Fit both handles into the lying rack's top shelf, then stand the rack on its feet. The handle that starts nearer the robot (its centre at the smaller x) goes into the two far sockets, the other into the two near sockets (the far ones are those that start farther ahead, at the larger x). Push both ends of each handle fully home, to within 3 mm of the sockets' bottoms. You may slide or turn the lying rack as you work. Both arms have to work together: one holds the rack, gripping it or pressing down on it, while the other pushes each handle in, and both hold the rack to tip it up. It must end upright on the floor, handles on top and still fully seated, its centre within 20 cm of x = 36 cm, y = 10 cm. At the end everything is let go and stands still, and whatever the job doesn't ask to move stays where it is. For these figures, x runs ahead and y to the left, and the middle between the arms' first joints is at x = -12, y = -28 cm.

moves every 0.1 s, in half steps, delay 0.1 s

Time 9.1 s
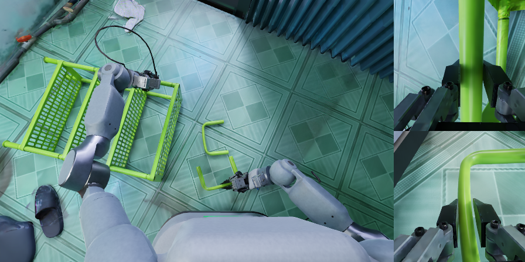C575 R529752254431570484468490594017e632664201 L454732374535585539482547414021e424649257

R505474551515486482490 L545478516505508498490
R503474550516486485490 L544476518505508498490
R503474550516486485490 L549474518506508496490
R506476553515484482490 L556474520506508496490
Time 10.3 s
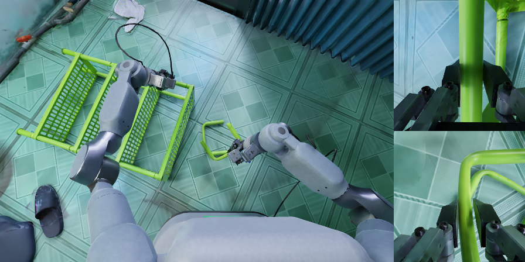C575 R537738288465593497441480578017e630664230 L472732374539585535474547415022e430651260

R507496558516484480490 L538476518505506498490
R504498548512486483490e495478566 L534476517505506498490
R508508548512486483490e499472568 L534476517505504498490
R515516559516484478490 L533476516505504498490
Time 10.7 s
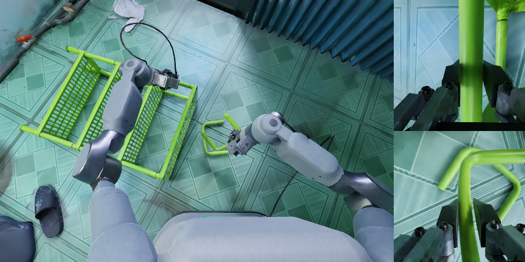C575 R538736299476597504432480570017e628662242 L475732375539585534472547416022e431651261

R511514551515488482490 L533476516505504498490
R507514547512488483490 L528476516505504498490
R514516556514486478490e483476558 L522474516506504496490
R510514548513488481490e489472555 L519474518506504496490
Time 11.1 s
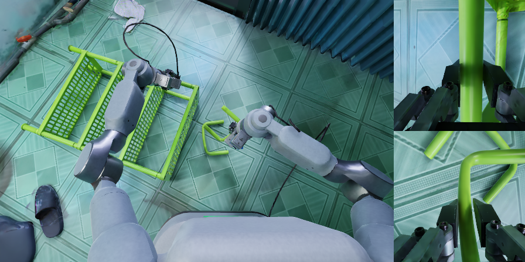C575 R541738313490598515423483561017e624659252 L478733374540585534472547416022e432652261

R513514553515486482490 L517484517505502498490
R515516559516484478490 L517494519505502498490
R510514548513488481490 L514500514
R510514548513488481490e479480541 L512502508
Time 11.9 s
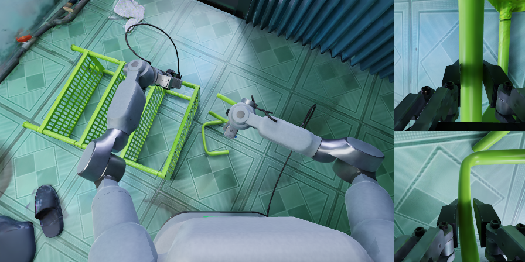C575 R546741335509593535411492546017e616653267 L479734376541584535472548417021e434652262

R512516549513486481490 L509502505
R504524542510490484490 L508500503
R496528541509492486490e463494525 L508500501
R493528536508492488490e463494525 L507500498
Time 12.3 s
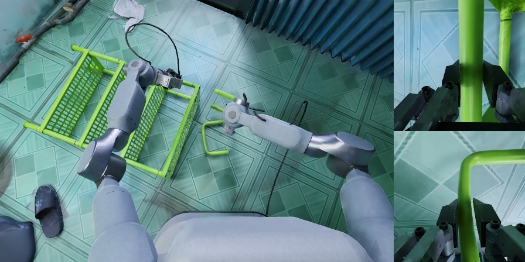C575 R547744346516588545408498538017e610652271 L479734377541584536472549417021e434652263

R500520530507494488490 L507500498
R496520516503496492490 L506500500
R489520507 L506500500
R491520501 L506500500
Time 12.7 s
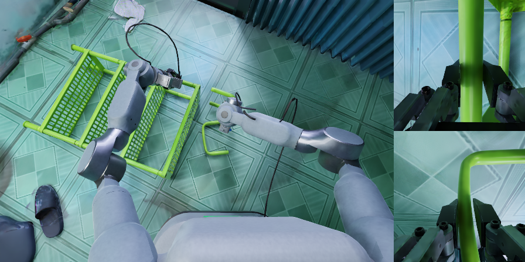C575 R545747352519585548407501536017e604652274 L479734377541584536472549418021e434652263

R492520499
R494518498
R494516498
R492516497
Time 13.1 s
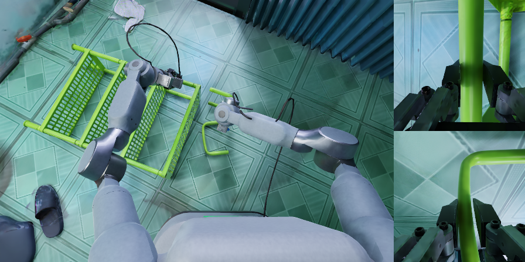C575 R543749353519585548407501536017e602653275 L480734377541584536471549418021e434652263

R492516497
R496514499
R499510497
R499508496
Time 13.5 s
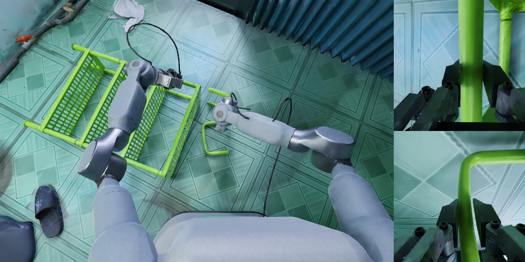C575 R542751353519585548407501536017e600653275 L480734377541584536471549418021e434652263

R500508494
R500508494
R500506494
R499506496
R501504498
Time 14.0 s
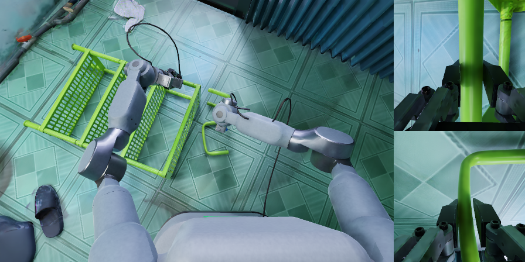C575 R542751353520585548406502535017e599653275 L480734377541584536471549418021e434652263

hold
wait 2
R486500503
R469498508502498501490
R460496511
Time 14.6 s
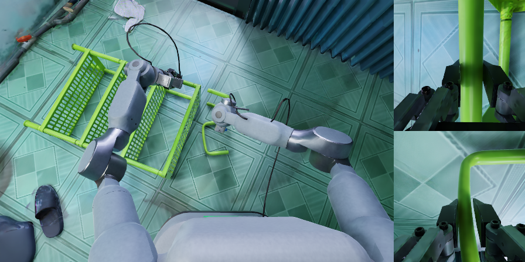C575 R539752353519585549406502534017e597653275 L480734377541584536471549418021e434652263

R464496512
R472496513
R478498513
R481498512
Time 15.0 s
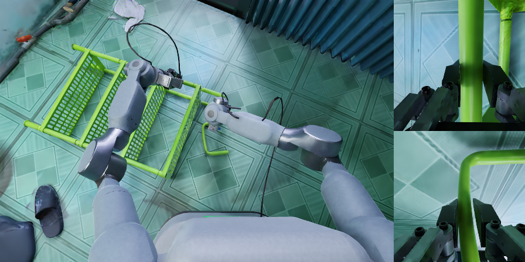C575 R533751355519585549406501534017e591654276 L480734377541584536471549418021e434652263

R479498512
R480498510
R482496508
R482496508
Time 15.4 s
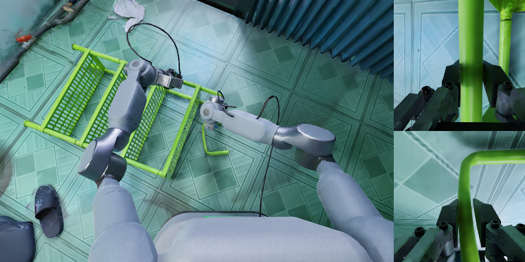C575 R530752356519585549406502534017e587654277 L480734377541584536471549418021e434652263

R482496508
R480496508
R480496508
R483494507
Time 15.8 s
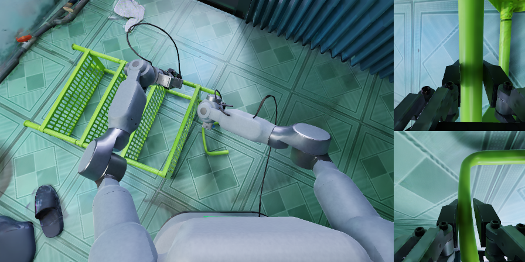C575 R528752357520585549406503534017e584653277 L480734377541584536471549418021e434652263

R483494505502498505490
R485492505503498510490
R486492503501498504490e501492509
R485492501499500497490
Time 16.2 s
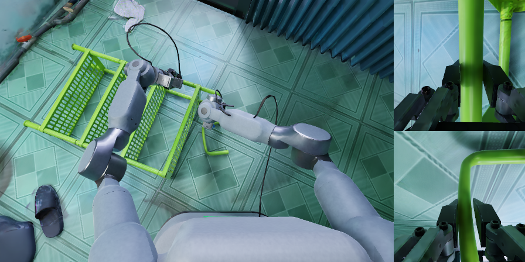C575 R528752358519585549406501534017e584653278 L480734377541584536471549418021e434652263

R486492503498498493490
R487494502498498493490
R489496500500500500490
R489496500502500505490
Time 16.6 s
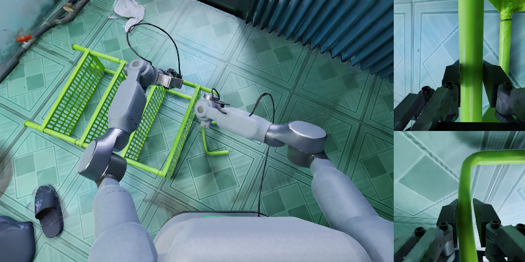C575 R527752358522585548406506534017e581652279 L480734377541584536471549418021e434652263

R489496500502498507490
R489496500
R489496500
R487496500
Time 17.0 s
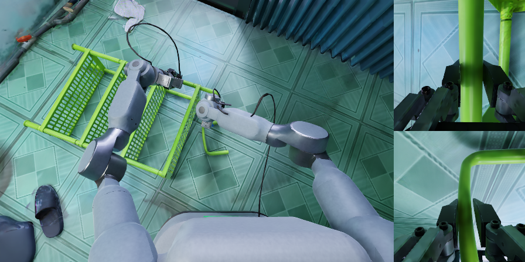C575 R527752358521585549406504534017e582652279 L480734377541584536471549418021e434652263

R487496500
R490496499
R490496499
R492496499
R491496501
R491496501
R492496499
R492496499
R494498500
R493498502
R493496502
R493496502
R493498502
R493498502
R491496501
R490498503502500505490
R489498502502500507490
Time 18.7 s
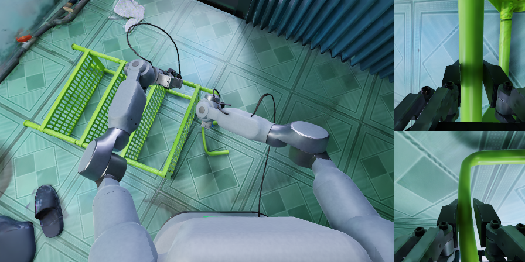C575 R527752358520585549406503534017e583652279 L480734377541584536471549418021e434652263

R489496502504500508490
R490494503
R490494503
R492494505
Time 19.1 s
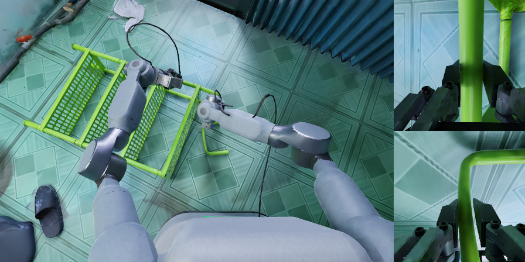C575 R526752358518585550406500534017e584653278 L480734377541584535471549418021e434652263

R492494505
R492494504
R492492504
R492492505
R492494505
R492494505
R492494504
R492494504
R492494505
R492494505
R492494505501500503530 L500500500500500500535
R492494505501500503530 L500500500500500500535
R497494503500500500524 L500500500502500501530
R516502504499502497508 L495500502502498501511
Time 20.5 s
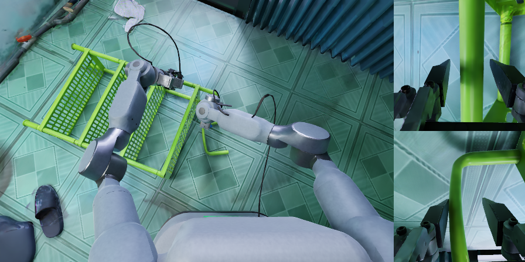C575 R523751358515585551405498533041e583653278 L481735377542584535471549418049e435652263

R518504502 L493500502
R515504501 L493498502
R509502499 L495498502
R504502499
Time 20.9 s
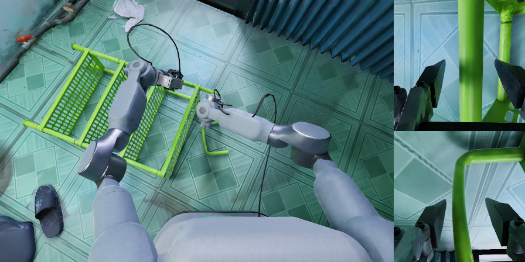C575 R524751358516585550406498533045e584652278 L480735377541584536471549418055e434652262

R501462475 L480462484
R497422450 L461424467
R480412431499492504500 L452408457
R473424420496486505500 L463414449
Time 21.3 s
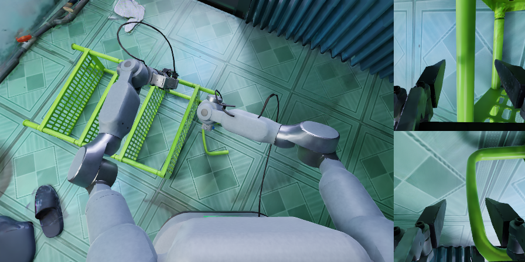C575 R526742352518585549406500534045e590651279 L474726372541584536472549417055e427651257

R490466420490484503511 L474448437504502499500
R502498424489480502511e549486499 L479472433505502498500
R514516424487478500507e552484497 L486488427503502497500
R509512450494484500500 L492490457
